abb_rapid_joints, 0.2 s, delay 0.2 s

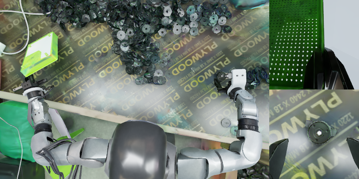R joints -28 -70 21 20 62 34 20, 311 -337 55, 61 9 -79, 14 -99 -1, 80. L joints 18 73 3 23 94 31 1, 241 505 169, 85 53 -6, -53 85 5, 3. Camera 144 13 851, 10 6 -99, 12 -99 -5
T_ROB_R: MoveAbsJ [-27.8,-70.1,21.5,20.1,62.1,33.7,20.1], vmax, fine, tool0;
T_ROB_R: g_MoveTo 80.1;
T_ROB_L: MoveAbsJ [18.4,72.9,3.2,23.0,93.6,31.0,1.1], vmax, fine, tool0;
T_ROB_L: g_MoveTo 2.7;

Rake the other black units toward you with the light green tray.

T_ROB_R: g_MoveTo 81.0;
T_ROB_L: MoveAbsJ [16.0,75.2,-1.8,25.7,91.4,33.3,1.6], vmax, fine, tool0;
T_ROB_L: g_MoveTo 0.0;
